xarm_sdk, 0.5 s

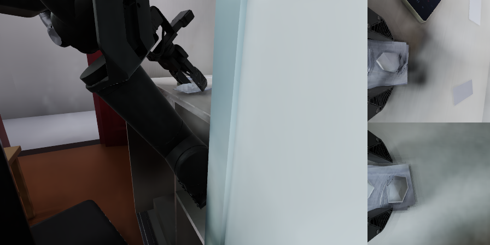R 302 -405 15, 47 -16 -87, -34 -94 -1, 75. L 380 -152 370, 72 -5 -69, -6 -100 0, 75. Camera -92 -615 483, 63 70 -34, 74 -67 0
right.set_servo_cartesian([302.4, -404.5, 15.3, -179.6, -29.9, -20.0])
right.set_gripper_position(587)
left.set_servo_cartesian([379.9, -151.9, 369.6, 179.6, -46.1, -3.3])
left.set_gripper_position(588)

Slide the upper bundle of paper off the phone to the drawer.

right.set_servo_cartesian([299.6, -401.9, 14.4, -179.5, -29.7, -19.9])
right.set_gripper_position(476)
left.set_servo_cartesian([379.7, -152.0, 369.6, 179.6, -46.0, -3.3])
left.set_gripper_position(472)
